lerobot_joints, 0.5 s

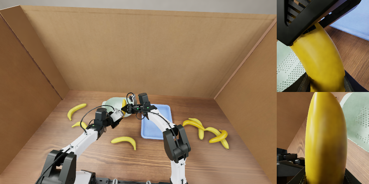R joints 28 116 90 -10 -48 26, 421 101 216, 15 91 -40, 52 -41 -75, 33. L joints -8 82 44 3 27 37, 384 123 175, 67 -55 -50, -73 -62 -29, 35. Camera -49 -19 901, 69 3 -72, 6 -100 2
{"right_j1.pos": 27.6, "right_j2.pos": 116.2, "right_j3.pos": 90.3, "right_j4.pos": -10.1, "right_j5.pos": -48.3, "right_j6.pos": 26.5, "right_grip.pos": 36, "left_j1.pos": -7.9, "left_j2.pos": 81.9, "left_j3.pos": 44.4, "left_j4.pos": 2.8, "left_j5.pos": 27.5, "left_j6.pos": 37.3, "left_grip.pos": 38}

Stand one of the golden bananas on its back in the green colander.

{"right_j1.pos": 27.6, "right_j2.pos": 116.1, "right_j3.pos": 90.3, "right_j4.pos": -10.5, "right_j5.pos": -47.7, "right_j6.pos": 26.4, "right_grip.pos": 0, "left_j1.pos": -7.6, "left_j2.pos": 81.9, "left_j3.pos": 44.3, "left_j4.pos": 2.8, "left_j5.pos": 28.0, "left_j6.pos": 37.8, "left_grip.pos": 63}
